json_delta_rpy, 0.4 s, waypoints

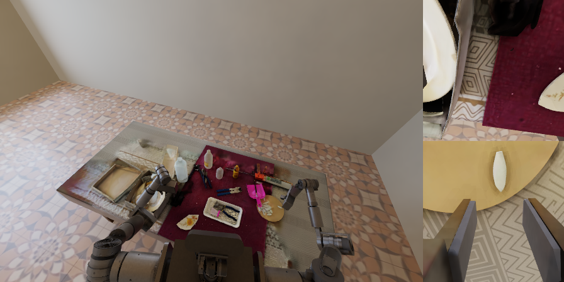R 506 -512 77, 1 0 -100, 87 -50 1, 27. L 451 329 171, 0 0 -100, -8 -100 0, 80. Camera -78 13 1263, 70 4 -71, 9 -100 3

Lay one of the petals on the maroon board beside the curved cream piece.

{"right": {"position": {"x": 0.1, "y": -0.8, "z": -22.8}, "rotation": {"roll": -0.5, "pitch": 0.5, "yaw": 0.5}}, "left": {"position": {"x": -0.5, "y": -2.2, "z": -0.4}, "rotation": {"roll": -0.2, "pitch": -0.1, "yaw": -0.4}}}
